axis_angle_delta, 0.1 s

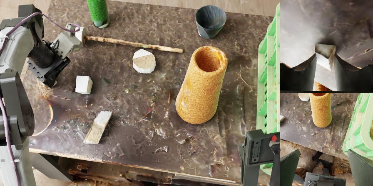R 154 -203 368, 85 15 -50, 18 -98 0, 87. L 452 295 16, 11 -13 -99, -73 -68 1, 30. Camera -3 -17 868, 44 4 -90, 2 -100 -3

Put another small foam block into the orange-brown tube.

right position: 0.0 0.0 0.0
left position: 0.1 -0.3 1.1; rotation: -0.29 -0.94 -0.18 0.3; gripper: 0.0
